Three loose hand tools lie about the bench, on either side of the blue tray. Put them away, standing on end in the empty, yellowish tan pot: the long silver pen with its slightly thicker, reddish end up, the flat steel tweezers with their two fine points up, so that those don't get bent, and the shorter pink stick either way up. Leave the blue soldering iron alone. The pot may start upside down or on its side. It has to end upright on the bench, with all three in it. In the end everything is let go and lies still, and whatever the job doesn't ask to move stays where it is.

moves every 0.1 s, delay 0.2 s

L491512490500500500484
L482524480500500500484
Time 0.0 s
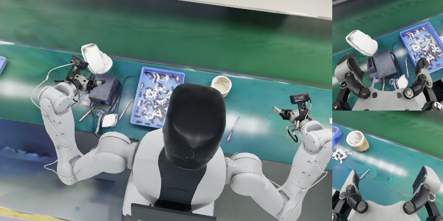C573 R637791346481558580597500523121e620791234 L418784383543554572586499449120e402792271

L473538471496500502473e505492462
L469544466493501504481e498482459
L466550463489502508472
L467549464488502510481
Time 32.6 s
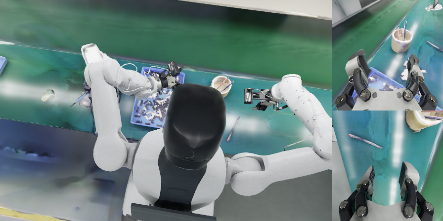C573 R608818353469595502504499600053e635718283 L527814391591523534535499406094e442725353

R470533468503468486487e482486526 L493500505501499500506
R472534465504468487488e479484529
R476535461504468486494
R479534463505471488500
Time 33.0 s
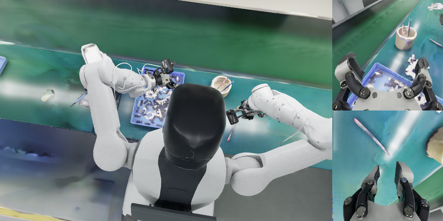C573 R598829345488599498465498593034e632716290 L522814394591523535536499407119e438725352

R480532464505473491500
R485528468505477493500
R489526470505480494500
R495523476504484496500
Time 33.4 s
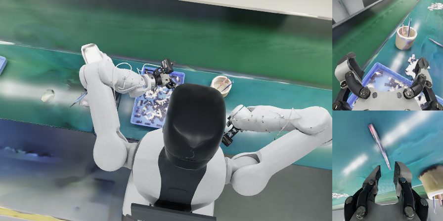C573 R589843332507599509426500567028e626717302 L522814394591523535536499407119e438725352

R498520478502487497500
R500511487501494498500
R499504492
hold
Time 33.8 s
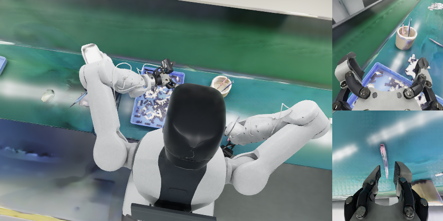C573 R587851324511598518413500550028e624723309 L521814394591523535536499407119e438725352

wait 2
R500502499500499500500
R501504498500498500500
R503504499499497500500
R503504500
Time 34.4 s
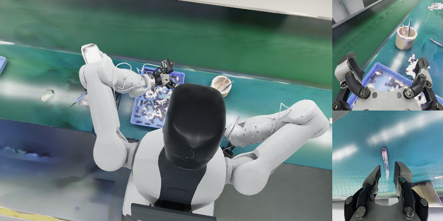C573 R586852323510598518413500549028e623725310 L521814394591523535536499407119e438725352

R503504502500499499500
R502505501
R502505501
R501504502
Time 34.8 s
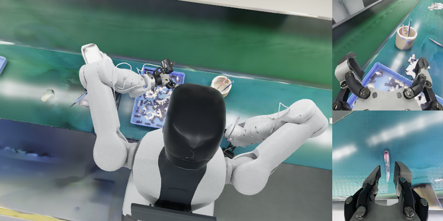C573 R587854322510598517412501547028e623725310 L521814394591523535536499407119e438725352

R501504502
R501505502
R501504502
R501503502
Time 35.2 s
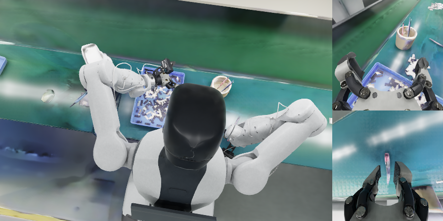C573 R587856322510598516412501547028e623727311 L521814394591523535536499407119e438725352

R500502502
R500503502
R501503502
R501502502
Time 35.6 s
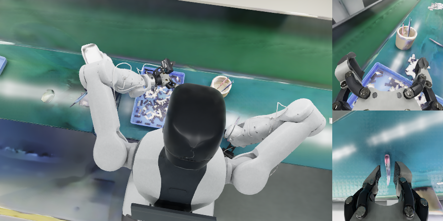C573 R588857323510598516412501547028e623728312 L521814394591523535536499407119e438725352

R501502502
R500503502
R500503502
R500500500
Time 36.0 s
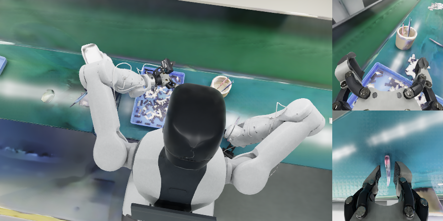C573 R588858323510598517412501547028e623729312 L521814394591523535536499407119e438725352

hold
R500499500
hold
R500499500500500500472
R500500500500500500472
R500500500500500500485
